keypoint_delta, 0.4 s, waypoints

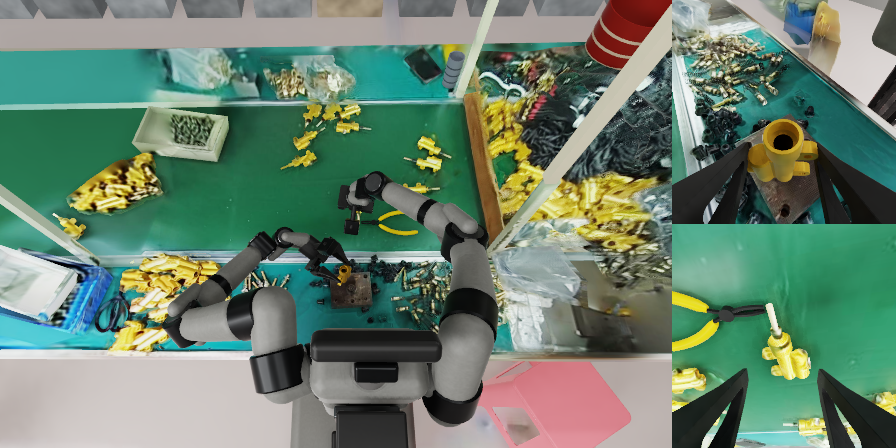R 53 1119 650, 5 96 28, -98 1 17, 57. L 6 1087 417, 77 41 -48, -53 -1 -85, 54. Camera 1196, -1 89 46, 100 1 0

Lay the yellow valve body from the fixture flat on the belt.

R511487518507506452515505501 L483477527501535541462531470
